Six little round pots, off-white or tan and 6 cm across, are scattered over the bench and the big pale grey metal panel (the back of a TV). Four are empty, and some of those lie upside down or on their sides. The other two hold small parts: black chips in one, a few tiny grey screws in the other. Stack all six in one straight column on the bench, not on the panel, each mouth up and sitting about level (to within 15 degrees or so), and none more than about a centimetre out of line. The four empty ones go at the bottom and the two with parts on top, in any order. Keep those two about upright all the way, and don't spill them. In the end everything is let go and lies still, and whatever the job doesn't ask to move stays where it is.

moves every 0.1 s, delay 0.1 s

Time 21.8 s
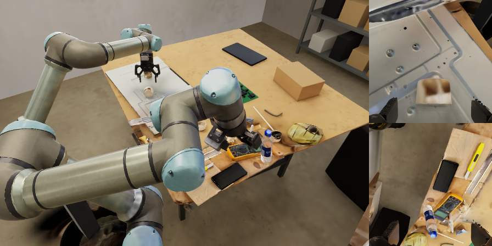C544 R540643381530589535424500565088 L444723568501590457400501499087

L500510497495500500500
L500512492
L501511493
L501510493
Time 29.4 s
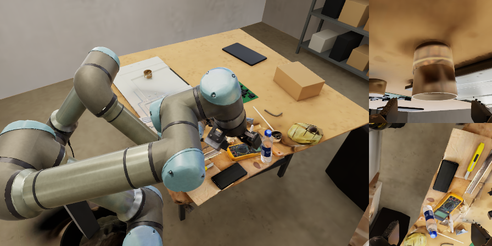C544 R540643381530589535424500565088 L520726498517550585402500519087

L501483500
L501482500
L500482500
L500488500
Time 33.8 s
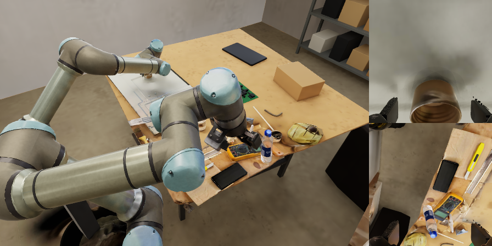C544 R540643381530589535424500565088 L438737617472586542417500444079

L499503500500500500460
L499502500500500500460
L499502500500500500460
L499496499499500500460
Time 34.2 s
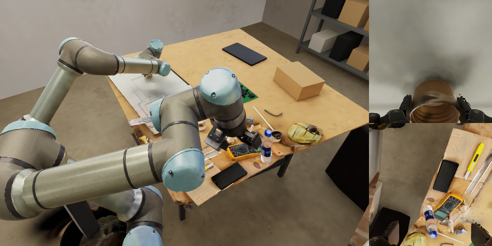C544 R540643381530589535424500565088 L438737618472586542417501444057

L499490499
L499485500
L499481502
L499482501
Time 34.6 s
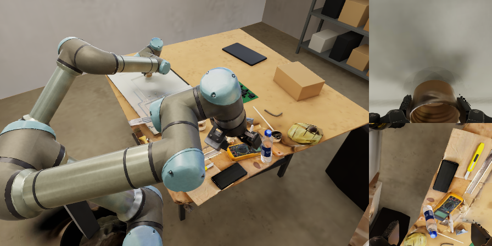C544 R540643381530589535424500565088 L438735617472587541417500444057

L500482501
L500482501
L500482501
L500487500
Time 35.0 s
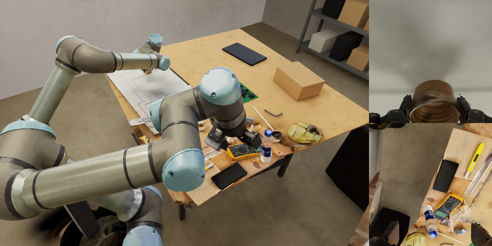C544 R540643381530589535424500565088 L437729617472587541417500444057

L500493500
L500498501
hold
hold
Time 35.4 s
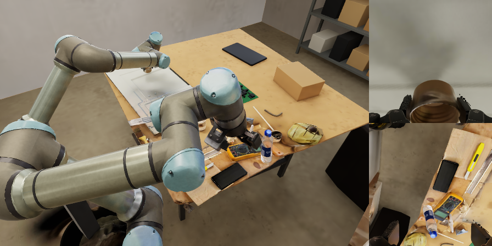C544 R540643381530589535424500565088 L437727617472587541417500444057

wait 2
L510498493500503500490
L540495473500509500490
L580491442500518500490
L614486409500527500490
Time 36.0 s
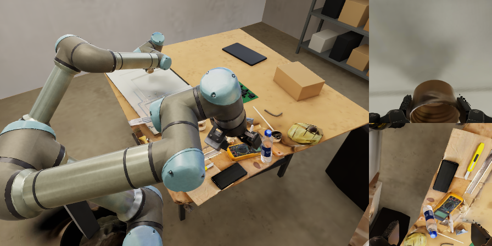C544 R540643381530589535424500565088 L446726612475587543414500450057

L581490432500520500490
L587488414500524500490
L595488387500529500490
L584489397500526500490
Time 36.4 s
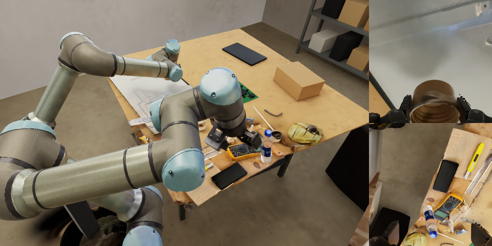C544 R540643381530589535424500565088 L479722582488587548403500477057

L572489391500526500490
L567489376500528500490
L558491388500525500490
L541492398500523499490
